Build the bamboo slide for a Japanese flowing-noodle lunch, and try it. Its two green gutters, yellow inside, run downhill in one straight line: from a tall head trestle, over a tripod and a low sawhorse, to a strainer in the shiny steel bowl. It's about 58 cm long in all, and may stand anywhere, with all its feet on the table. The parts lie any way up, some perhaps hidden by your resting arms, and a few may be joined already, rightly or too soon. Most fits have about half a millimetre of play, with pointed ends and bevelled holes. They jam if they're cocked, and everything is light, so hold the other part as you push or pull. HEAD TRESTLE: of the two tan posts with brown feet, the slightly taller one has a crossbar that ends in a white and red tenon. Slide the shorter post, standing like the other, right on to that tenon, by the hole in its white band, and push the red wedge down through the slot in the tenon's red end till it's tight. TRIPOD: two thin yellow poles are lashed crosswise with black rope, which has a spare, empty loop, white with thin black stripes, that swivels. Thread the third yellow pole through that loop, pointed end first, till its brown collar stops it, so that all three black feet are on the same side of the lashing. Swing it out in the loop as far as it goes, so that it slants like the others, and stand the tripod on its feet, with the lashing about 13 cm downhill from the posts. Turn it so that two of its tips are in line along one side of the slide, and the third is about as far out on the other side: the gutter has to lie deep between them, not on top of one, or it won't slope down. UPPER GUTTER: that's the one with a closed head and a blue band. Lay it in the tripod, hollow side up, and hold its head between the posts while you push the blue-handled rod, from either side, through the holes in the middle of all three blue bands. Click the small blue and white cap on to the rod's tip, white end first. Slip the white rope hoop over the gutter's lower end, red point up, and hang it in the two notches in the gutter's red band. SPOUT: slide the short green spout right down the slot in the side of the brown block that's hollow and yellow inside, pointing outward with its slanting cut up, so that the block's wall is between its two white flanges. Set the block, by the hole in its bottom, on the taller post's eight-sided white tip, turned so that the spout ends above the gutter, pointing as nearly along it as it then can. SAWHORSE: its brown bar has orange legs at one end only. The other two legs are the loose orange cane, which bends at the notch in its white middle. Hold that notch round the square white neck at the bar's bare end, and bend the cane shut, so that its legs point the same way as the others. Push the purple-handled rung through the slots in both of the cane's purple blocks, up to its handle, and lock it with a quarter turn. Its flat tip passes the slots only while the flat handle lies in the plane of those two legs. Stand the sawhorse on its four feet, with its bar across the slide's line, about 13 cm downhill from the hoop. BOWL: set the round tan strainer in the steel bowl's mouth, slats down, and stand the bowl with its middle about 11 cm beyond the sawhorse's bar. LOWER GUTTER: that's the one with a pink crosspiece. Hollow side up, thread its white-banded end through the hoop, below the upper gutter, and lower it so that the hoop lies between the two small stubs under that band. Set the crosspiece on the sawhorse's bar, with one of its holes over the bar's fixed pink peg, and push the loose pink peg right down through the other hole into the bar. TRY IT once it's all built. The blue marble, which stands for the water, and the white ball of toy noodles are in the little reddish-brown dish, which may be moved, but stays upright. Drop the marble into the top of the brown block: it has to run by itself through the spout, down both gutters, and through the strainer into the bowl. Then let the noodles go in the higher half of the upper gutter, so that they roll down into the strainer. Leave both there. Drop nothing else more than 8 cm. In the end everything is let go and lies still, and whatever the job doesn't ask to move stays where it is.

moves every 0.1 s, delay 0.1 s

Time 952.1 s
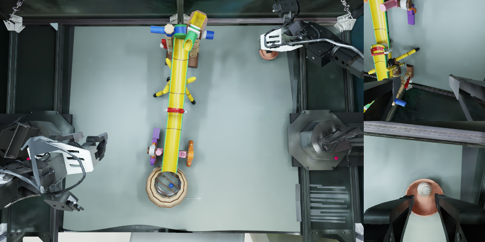C585 R579705331497597526401500488029 L450645253528590535596471499061

R501508502
R501508502
R501506502
R501503501
hold
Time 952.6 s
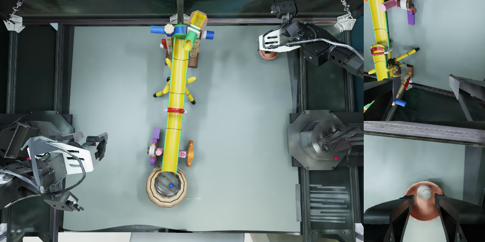C585 R579707332497597526401500488029 L450645253528590535596471499061

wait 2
R501503501
R500507502
R500507502
R500507502
R500508502
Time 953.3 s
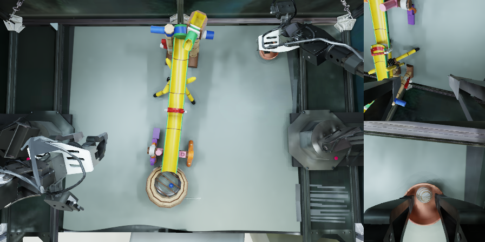C585 R579709332497597526401500488029 L450645253528590535596471499061

R501507502
R500505501
R501504500
R501503499
R501503498
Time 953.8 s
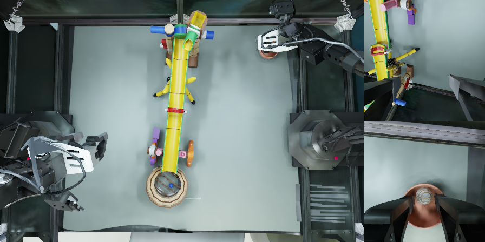C585 R579711333497596527401500488028 L450645253528590535596471499061

R501503498
R501503498
R501503499
R501503498
R502503499
R501503499
R501503499
R501503499
R501503499
R501503499
R501503499
R501502499
R501503499
R501503499
R501503499
R501502499
R501502499
R501503499
R501503499
R501503499500500500471
R501502499500500500471
R501501499500500500476
R501501499500500500476
R501501499500500500476
hold
hold
hold
hold
hold
hold
hold
R501501499
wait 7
R501489499
R500477500
